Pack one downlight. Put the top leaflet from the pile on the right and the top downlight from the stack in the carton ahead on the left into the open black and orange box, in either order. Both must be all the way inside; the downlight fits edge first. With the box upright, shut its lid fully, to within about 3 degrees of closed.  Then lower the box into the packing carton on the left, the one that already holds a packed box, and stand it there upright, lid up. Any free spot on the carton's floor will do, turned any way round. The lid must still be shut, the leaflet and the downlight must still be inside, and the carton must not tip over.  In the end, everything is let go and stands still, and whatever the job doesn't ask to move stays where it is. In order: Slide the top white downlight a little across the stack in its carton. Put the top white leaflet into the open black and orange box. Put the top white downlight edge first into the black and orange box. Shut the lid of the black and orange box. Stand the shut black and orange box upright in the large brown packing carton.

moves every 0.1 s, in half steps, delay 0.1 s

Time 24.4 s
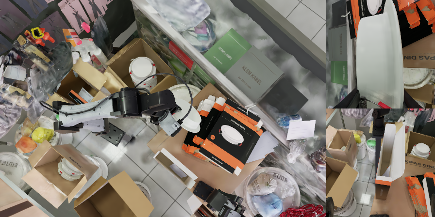C580 R544729208427551546551494586098 L517725282562578495437546437035

R491472505510498508500 L483428341432498515490
R491472505510498508500 L471432341432500519490
R491474505510498508500 L456436343434500525490
R491474505510498508500 L444436343437500530490
R491474505510498508500 L451468378454498532490
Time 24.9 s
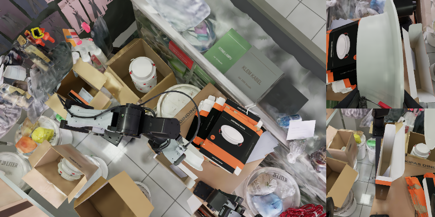C580 R544729207427551546551494586098 L515712250554576464432514428035

R491474505510498508500 L461498414470496532490
R491474505510498508500 L477542458491492531490
R493476504510498508500 L493560483505490527490
R494482501506498506500 L499552494509494520490
R497490499 L502538496507496512490
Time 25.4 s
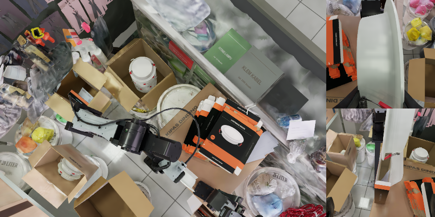C580 R544726208426547548550493586098 L510718239539583460433496426035

R497494499 L495516496501498506490
R499496498 L488504495499500505490
R499496498 L487492494
R499496498 L490490494
L492488495
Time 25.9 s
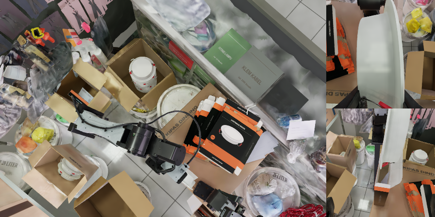C580 R544726208425546548550492586098 L510722239535586462434494425035

L494488494
L494488494495502496490
L496486493495502496490
L496488493495502496490
L496486493495502496490
L496486493495502496490
L496486493495502496490
L496486493495502496490
L496486493495502496490
L496488493495502496490
L497488495
L498488497
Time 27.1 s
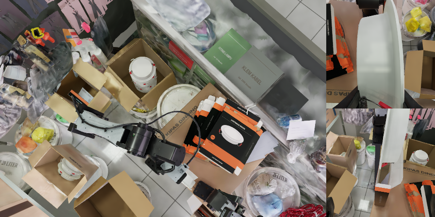C580 R544725208425546547550493586098 L510722239535586462434494425035

L498488497
L498488497
L497492499498502497490
L496494500501502497490
L494498501503500498490
L492504502506500499490
L491506505508500498490
L493510511509498499490
